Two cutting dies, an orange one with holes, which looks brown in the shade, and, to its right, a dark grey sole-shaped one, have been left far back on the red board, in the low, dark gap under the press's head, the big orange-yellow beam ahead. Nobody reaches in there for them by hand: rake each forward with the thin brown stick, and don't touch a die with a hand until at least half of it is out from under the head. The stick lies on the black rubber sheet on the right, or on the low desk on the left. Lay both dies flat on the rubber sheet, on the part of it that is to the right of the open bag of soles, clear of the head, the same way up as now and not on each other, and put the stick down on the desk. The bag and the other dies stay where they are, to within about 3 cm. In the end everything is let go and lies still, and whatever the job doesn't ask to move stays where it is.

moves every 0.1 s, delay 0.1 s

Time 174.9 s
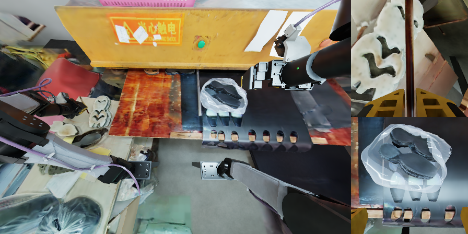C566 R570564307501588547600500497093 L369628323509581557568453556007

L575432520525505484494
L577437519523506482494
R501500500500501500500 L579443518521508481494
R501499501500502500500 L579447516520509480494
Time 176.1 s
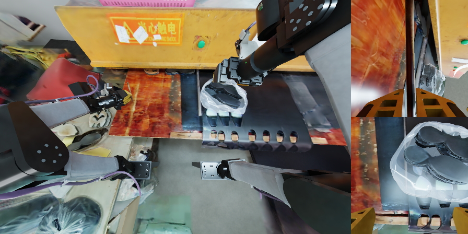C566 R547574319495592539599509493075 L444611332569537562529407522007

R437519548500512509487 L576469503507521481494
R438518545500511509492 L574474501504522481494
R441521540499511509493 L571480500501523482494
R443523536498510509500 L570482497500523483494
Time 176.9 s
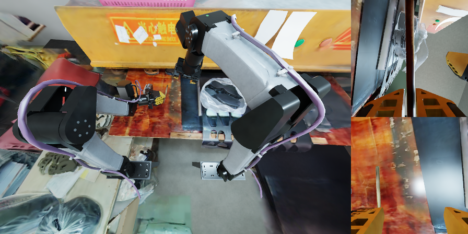C566 R509593341487595529596519479058 L488612328596512524506403526007

R469515513498504506500 L513479506507505496494
R477510510499502505500 L508477508508503497494
R486504506499502504500 L505476508509502498494
R490501504500501503500 L505477507509502499494
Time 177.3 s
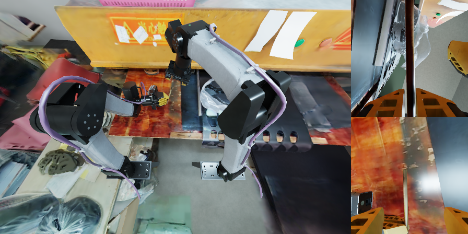C566 R501599344485595527595522476058 L492613327598510520504404528007

R491501503 L504479507508502499494
R493502502 L504479506508502499494
R493502502 L504482505507501499494
R492502502 L503486502505501499494
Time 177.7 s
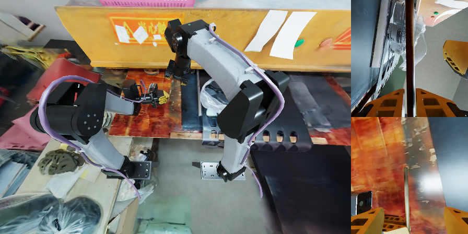C566 R501598344484595527594523475058 L492611329598508519504403524007

R493502502 L501489501504500499494
R495502502 L500490501503500500494
R498501501 L500492501
L500494501
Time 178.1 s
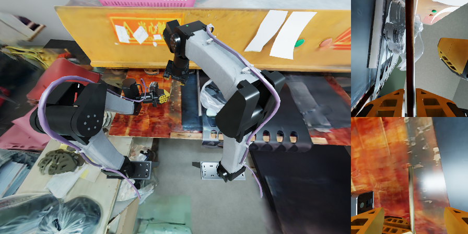C566 R499599344483595527594524475058 L493608329598507518503402522007

hold
L500504499
L499505499
L499505499
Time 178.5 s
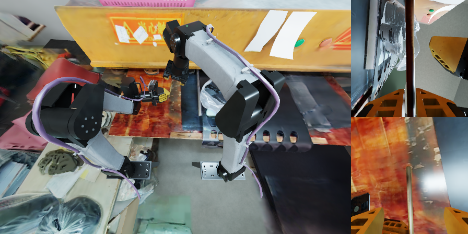C566 R499599344483595527594524475058 L493607329598507519503402520007

L500504499
L500503499
L500503500
L500502500
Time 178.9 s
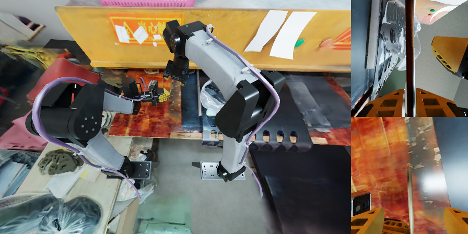C566 R499599344483595527594524475058 L493607329598507518503402520007

hold
hold
R499502503501500500494
R497504507502500501494
R494513511503500501490
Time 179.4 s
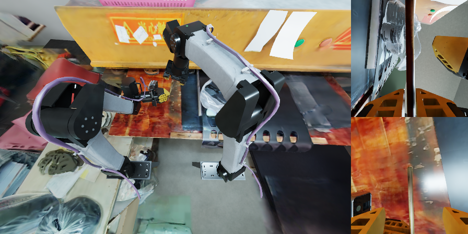C566 R499599345483595528594524475054 L493607329598507518503402520007

R492523513502500501493
R493533511500500500489
R494540508498500498492
R496539504497500498489
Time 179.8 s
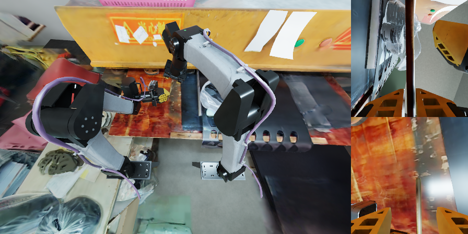C566 R496602349481593531593527476041 L493607329598507518503402520007

R497535503497500498493
R498527499497500498494
R499523497497500498500
R500518495497500498500
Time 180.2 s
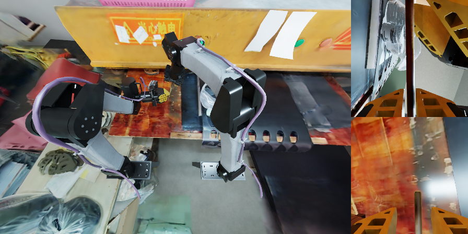C566 R495610351481594530593526476030 L493607329598507518503402520007

R501516494497500498500
R501514494497500498500
R502514494497500498500
R502514494496500498500
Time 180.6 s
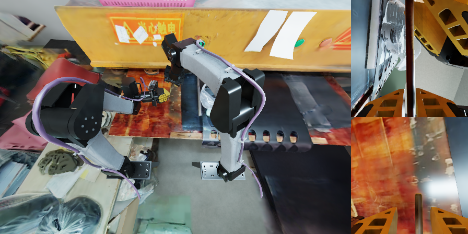C566 R495610351481593530593527476030 L493607329598507518503402520007

R501514493496500498500
R501512494497500498500
R501509495
R501504498
